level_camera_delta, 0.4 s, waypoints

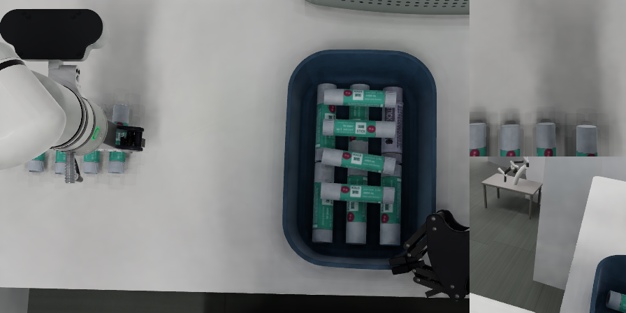R 80 840 33, -81 57 -14, -27 -14 95, 3. L -241 873 176, 0 100 8, 100 1 -6, 18. Camera 903, -11 98 18, 99 12 0

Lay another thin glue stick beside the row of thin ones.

R500500500500501500497 L499509501500499500482
